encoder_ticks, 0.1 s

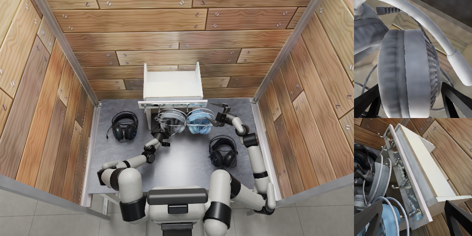R joints 16 56 32 -136 29 -1 -53, 462 -179 440, 54 81 -20, 72 -32 61, 74. L joints -26 34 -70 -83 -106 37 -12, 525 64 164, 93 -31 -19, 19 85 -50, 71. Camera -105 16 1394, 48 -2 -88, -2 -100 2
2226,2681,2409,500,2377,2031,1445,74,1756,2434,1256,1103,842,2469,1915,71

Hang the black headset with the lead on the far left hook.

2226,2681,2409,500,2377,2031,1445,74,1752,2448,1246,1085,843,2469,1907,72
